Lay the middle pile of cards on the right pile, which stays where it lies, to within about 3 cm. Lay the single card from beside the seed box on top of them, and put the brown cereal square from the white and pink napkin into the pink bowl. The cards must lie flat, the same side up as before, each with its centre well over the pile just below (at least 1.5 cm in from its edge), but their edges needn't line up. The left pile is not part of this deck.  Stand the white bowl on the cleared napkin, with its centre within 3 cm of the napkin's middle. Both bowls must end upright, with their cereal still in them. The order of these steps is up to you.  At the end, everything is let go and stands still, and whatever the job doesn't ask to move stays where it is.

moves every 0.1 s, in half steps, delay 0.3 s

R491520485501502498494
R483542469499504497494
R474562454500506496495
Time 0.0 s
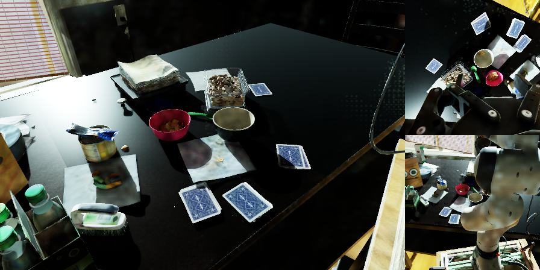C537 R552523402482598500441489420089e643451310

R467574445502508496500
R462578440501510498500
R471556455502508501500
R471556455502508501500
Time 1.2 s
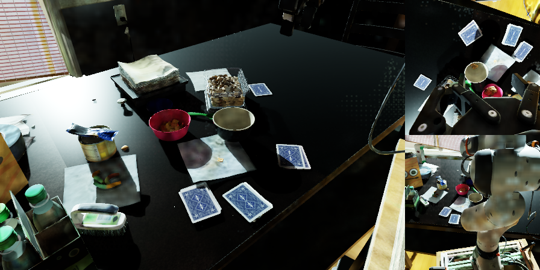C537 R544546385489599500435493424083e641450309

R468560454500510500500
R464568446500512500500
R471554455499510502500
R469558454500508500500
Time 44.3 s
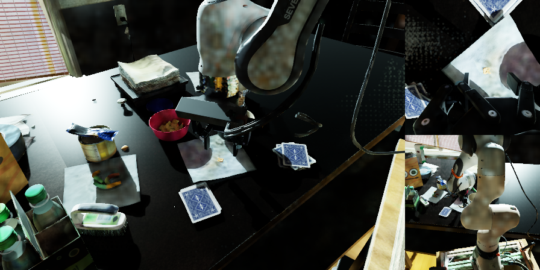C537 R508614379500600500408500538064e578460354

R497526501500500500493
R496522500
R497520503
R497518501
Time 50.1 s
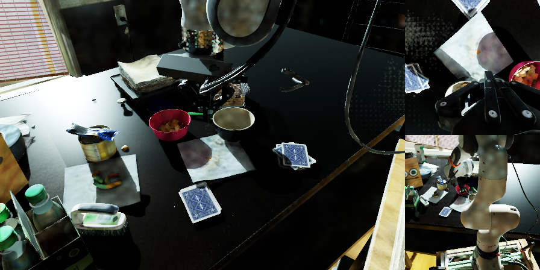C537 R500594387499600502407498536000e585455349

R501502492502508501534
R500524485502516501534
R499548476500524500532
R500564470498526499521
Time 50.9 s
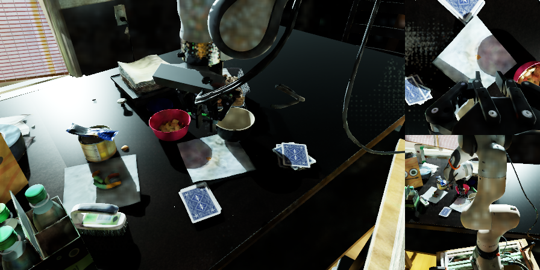C537 R499600384499600502412498547033e582457351

R498526490500512500500
R497520492500510500500
R496518494500508500500
R496518494500508500500
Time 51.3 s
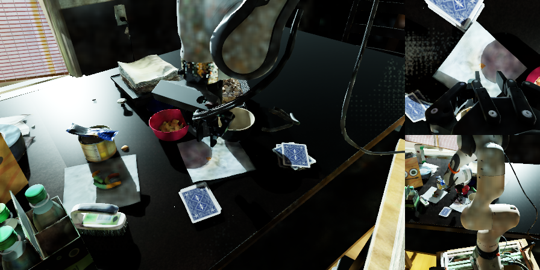C537 R499607381500600501417499555034e578460353

R495518496500508500500
R495516496500506500500
R494510498
R494504499
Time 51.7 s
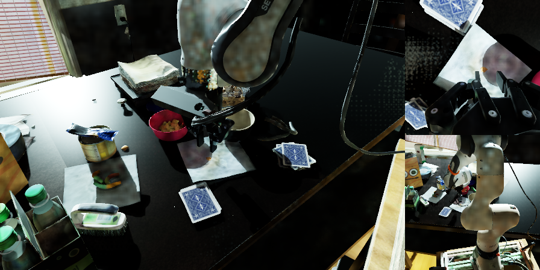C537 R500610380500600501419499559034e576461353

R496500500
R495498502
hold
hold
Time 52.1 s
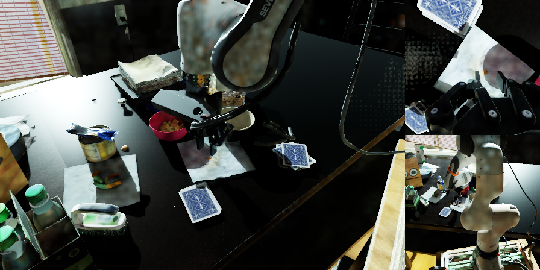C537 R499612380500600500421500561034e575462354

hold
hold
hold
R502518501501506498500
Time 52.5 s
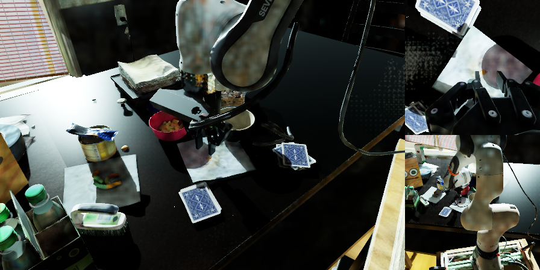C537 R499612380499600501421499561034e574462354

R504530502499510497500
R501538503499512497500
R499538502498510499500
R497534503500506500500
R495528502
R495522502499504502500
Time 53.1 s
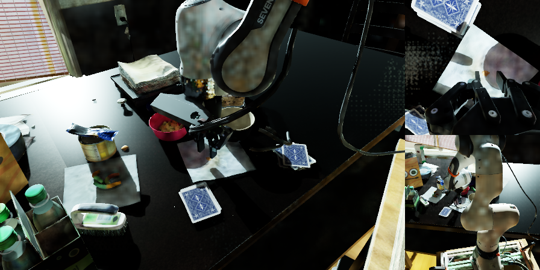C537 R500615380501600500423500564034e572464354

R496520500
R496518500
R497516501
R497512501
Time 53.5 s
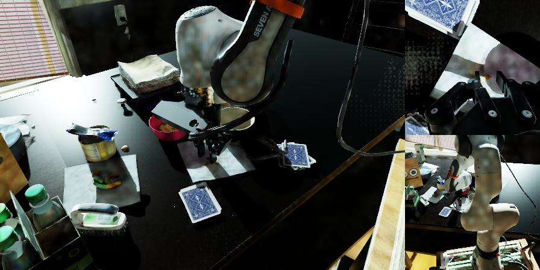C537 R500620380501600500425501566034e570466356

R497508501
R497508501
R498508499
R498508499
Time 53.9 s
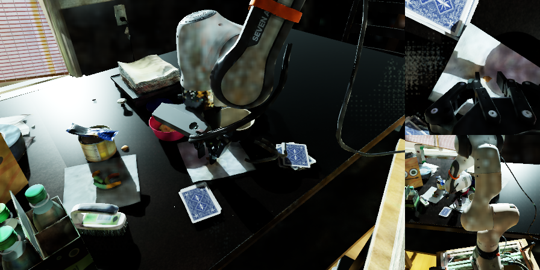C537 R499621380501600500425501567034e569467356

R498508499
R498508499
R498508499
R499508497
R499508497
R501508498
R501508498
R501508498
R501506498500502500466
R501506498500502500466
R501508498500502500468
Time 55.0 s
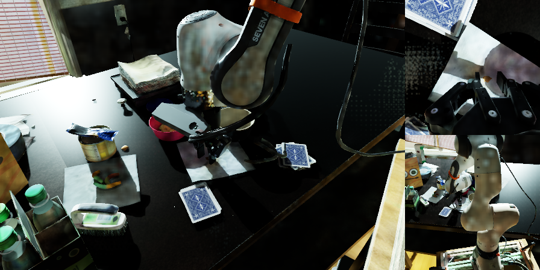C537 R499621381501600500425500567034e569467356

R503510497498500499479
R503508497498500499480
R503508497498500499480
R503508497
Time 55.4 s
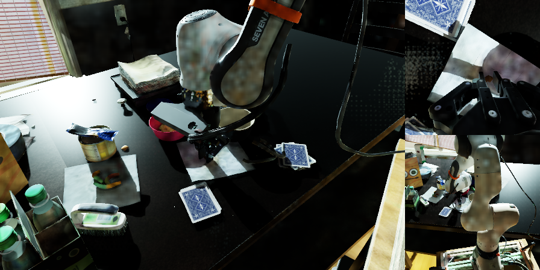C537 R499621381500600501426500567021e569467356

R503508497
R503508497
R503508497
R503508497
R503508497
R503508497
R503508497
R503508497
R503508497
R503508497
R503508497
R503508497
R503508497
R503508497
R503508497
R503508497
R503494497
R503478497
R503462497
R503446497
R504446495
R509450495
R514458493
R517464492
R517468490495500496490
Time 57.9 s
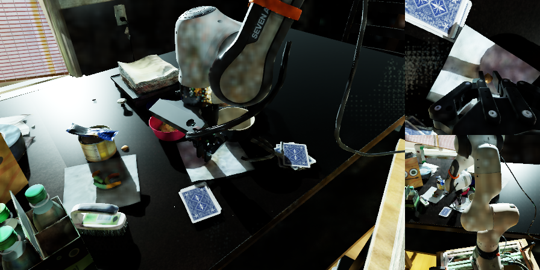C537 R497619381499600501426498567021e569467356

R517468490495500496490
R515470491
R514478493
R511488494
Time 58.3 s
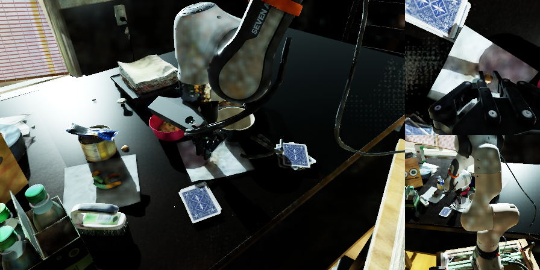C537 R497617381500600501426499567021e570466355

R509498495
R503504497
R500506500
R495504502
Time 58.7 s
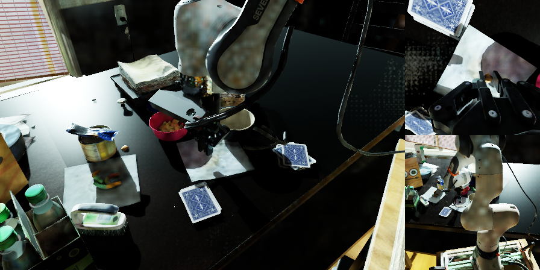C537 R499613381501600500426500567021e573463354

R495504502
R495504502
R495504502
R495504502
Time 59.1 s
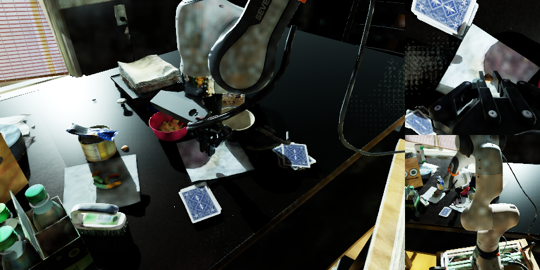C537 R500613380501600500426501567021e574463354

R495504502
R495504502
R495504502
R495478502
R493450501
R492406503500496500490
R496368505501492498490
R485354526502486496490
R473356547503482497490
R462400564502482496490
R454444572500484496490
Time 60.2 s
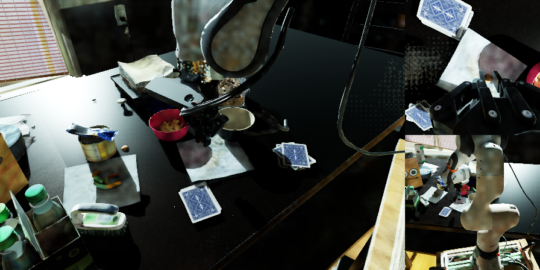C537 R497604381499600499424500565021e577460352

R446480575498484495490
R458500554498490495490
R452512556498490495490
R449514563498488495490
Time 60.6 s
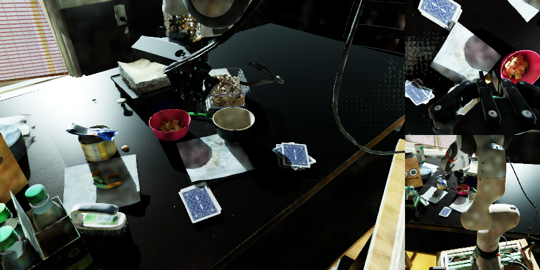C537 R491587390499600501419498559021e582456349

R441512577498486495490
R456508564501490494490
R457528564501490494490
R458546563502488494490
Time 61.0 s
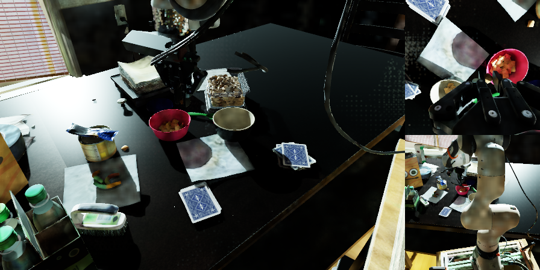C537 R484587397498600500416499554021e578460354

R456558564503486493490
R467578553503484493490
R478588541503486493490
R487588529503488493490
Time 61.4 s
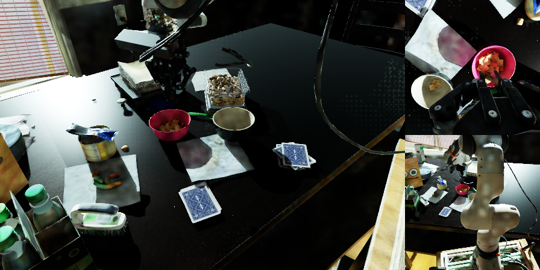C537 R478590405498600499413499550021e573466359

R490576524506490496490
R489550521508492497490
R490540519508494497490
R492532518508496497490
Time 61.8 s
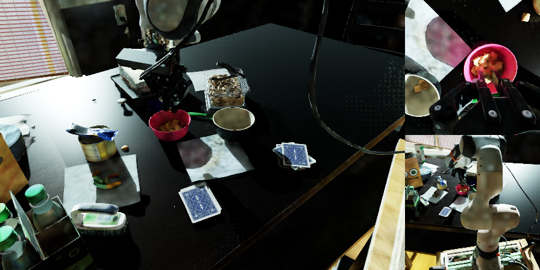C537 R476601409500600497410501545021e567474365

R492530518507496499490
R493530517507496499490
R494530515507496499490e478518495
R496528516508496497490e479518493
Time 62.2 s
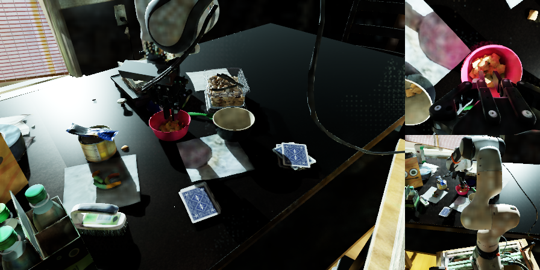C537 R475607409500600496410502543021e565478367

R495528513508498497490
R492526509507498499490
R492520509506498501490
R493516512
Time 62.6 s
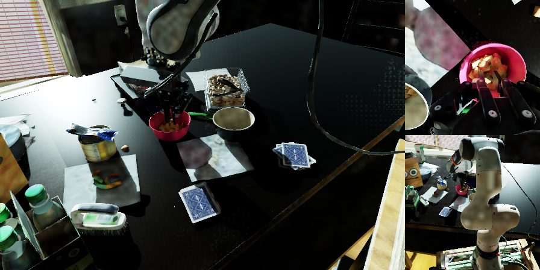C537 R475611410501600497409502542021e564480367

R495510511
R495508511
R495506511
R496506509
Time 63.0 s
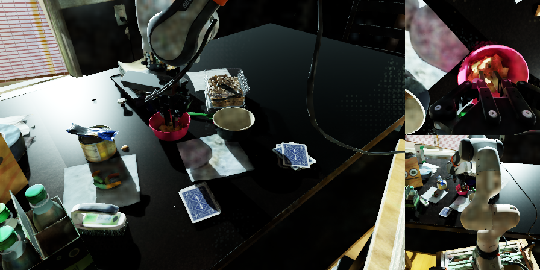C537 R475613410500600498409501542021e563481367

R494506508
R495504507
R498504506
R500502504
hold
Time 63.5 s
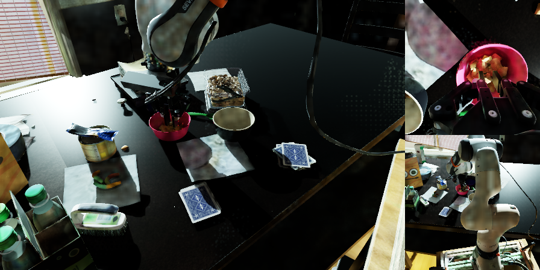C537 R474614411500600499409501542021e562481367

hold
hold
hold
hold
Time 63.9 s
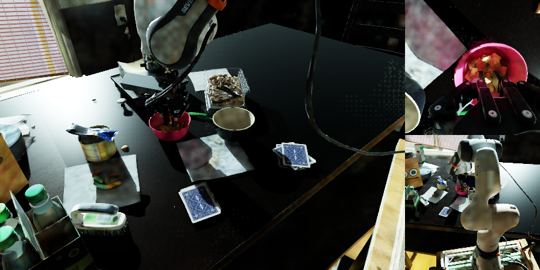C537 R474614411501600500409500541021e562482367

R501498498500502500514
R501498498500502500512
R501498498500502500512
R501498498500502500505
hold
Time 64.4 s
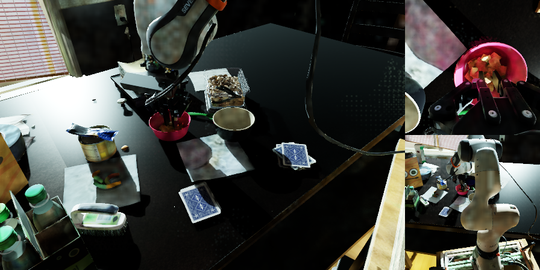C537 R474614412501600500409500541024e562482367

hold
hold
hold
hold
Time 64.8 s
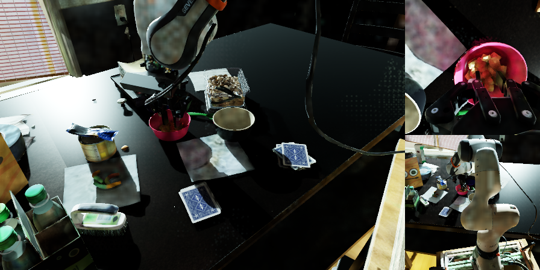C537 R474614412501600500409500542033e562481367

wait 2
R501476498499496497500
R501452498498494495500
R519418495495484487500
R543390490492476477500
R571402487491472475500
R592424483490472476500
R599454481492474479500
R610480477490474478500
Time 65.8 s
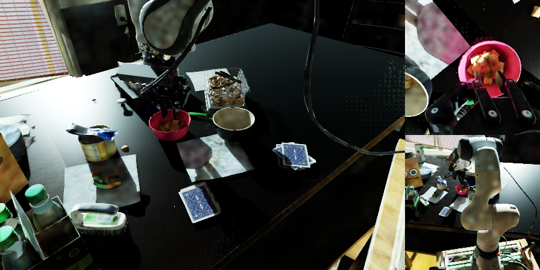C537 R475605411506600500407505537033e563478365

R606492476491476481500
R598494474491478481500
R586492476492480483500
R570490478492484488500
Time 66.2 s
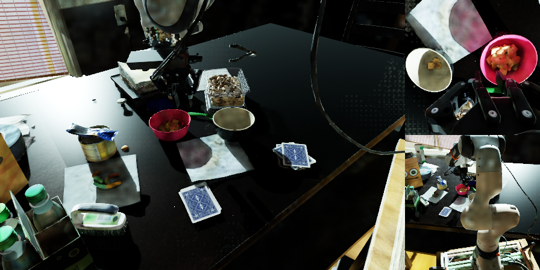C537 R486598410515599499405515526033e568472363

R558492481493486491500
R551496483494488493500
R546498485494490493500
R540500487494490493500
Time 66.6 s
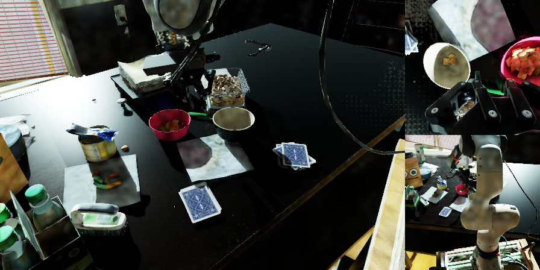C537 R495599409522598498404522519033e570469362

R538500488494490493500
R537500490494490493500
R537500490493490495500
R532498492495492496500
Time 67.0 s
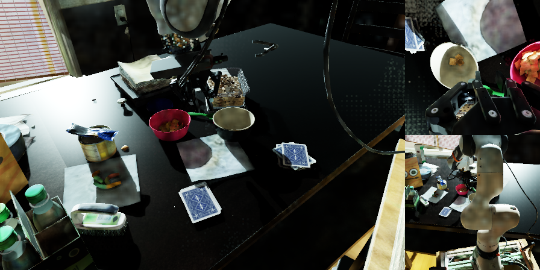C537 R499600407524597498404524517033e571468361

R527494494495494496500
R520490493496494498500
R518490493496494498500
R518490493496494498500
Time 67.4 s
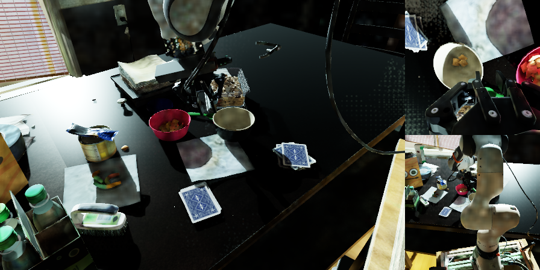C537 R502601407526596498405526515033e572468362

R518490494496494498500
R516490494
R510492496
R506494496
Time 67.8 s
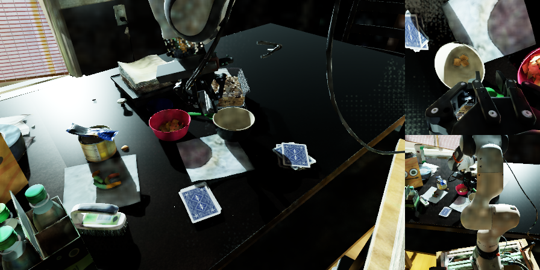C537 R503601407526596498405527514033e572468362

R502498496
hold
hold
hold
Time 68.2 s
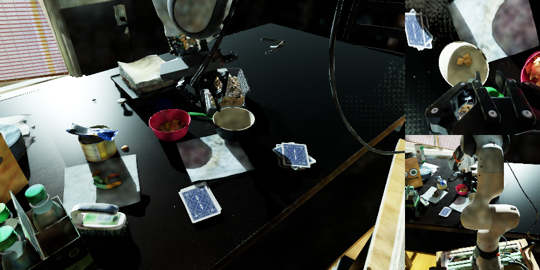C537 R504600406527596497404527511033e573467361

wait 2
R500520500
R502534501
R504544500
R501548503
R498548506
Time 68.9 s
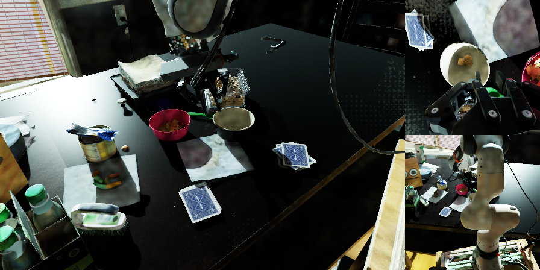C537 R504600406527596497404527511033e573467361

R493544510
R493540512
R493536512505502504500
R494536515505502504500
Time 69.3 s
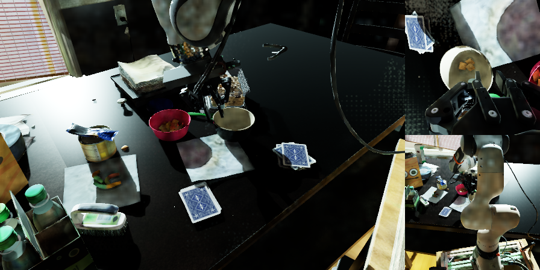C537 R506605404529596495405529511033e572468362

R494534515505502504500
R492530514505500504500
R492524514505500504500
R490520513507500503500
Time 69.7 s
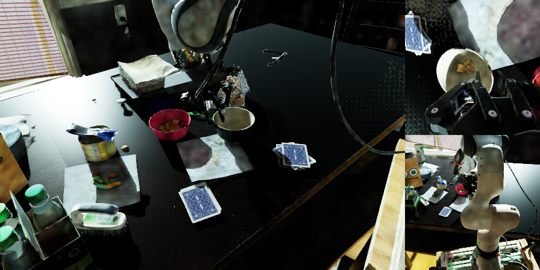C537 R507608404529596494405529511033e571470363

R490518513507500503500
R490516513507500505500
R491516511505502504500
R494516508
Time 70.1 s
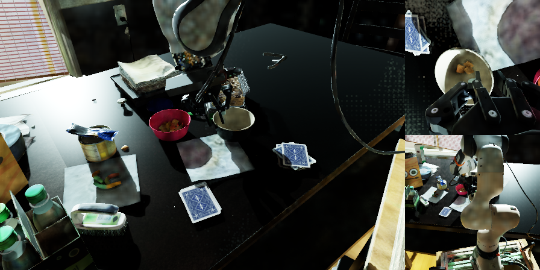C537 R507609405529596494405529511033e571470364

R498512506
R497506503
hold
R497496501
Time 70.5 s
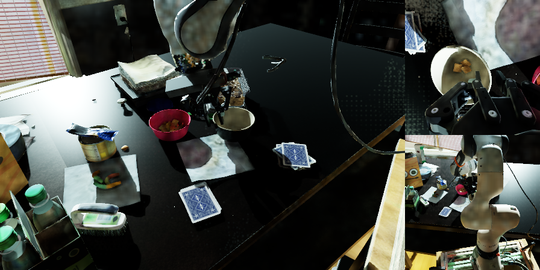C537 R506611406527596496404527511033e571471364

R497496501
R497496501
R499496502
R499496502
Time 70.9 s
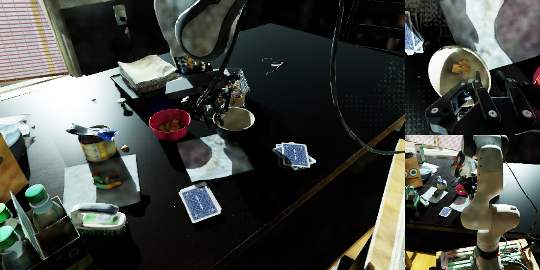C537 R506612406527596496404527512033e570471365

R499496502
R499496502
hold
hold
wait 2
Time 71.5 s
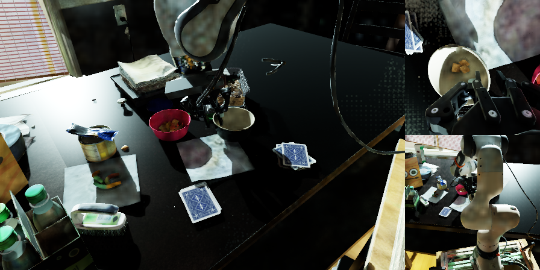C537 R506611406527596497404527512033e570471364

R501498498501500498467
R501498498501500498467
R503498499501500498470
R503498499500500500481
R503498499500500500491
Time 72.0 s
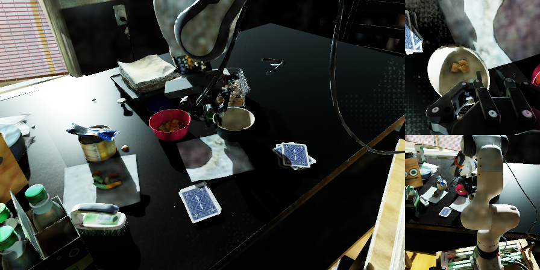C537 R506611406527596497404527512025e570471364

R503498499500500500495
R503498499500500500495
R503498499500500500495
hold
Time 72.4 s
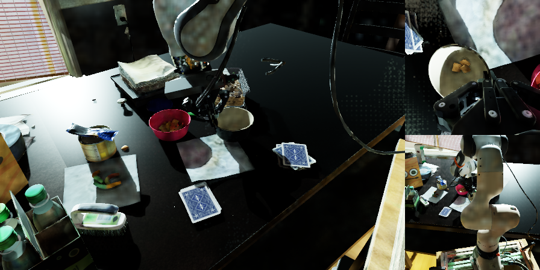C537 R506611406527596497404527512005e570471364

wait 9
R503476499
R502454501
R485434478
R469420454
R453438428
R443462410
R444486411
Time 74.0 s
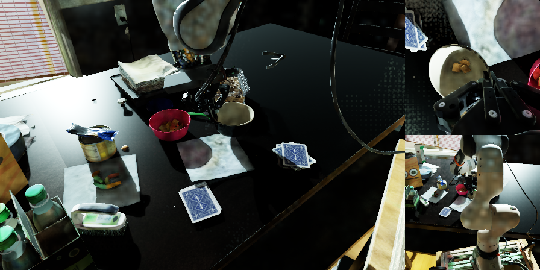C537 R505606406527596498404527512005e571469362

R448512419494502499495
R455526433494504499495
R458534445494504499495
R461538453494504499495
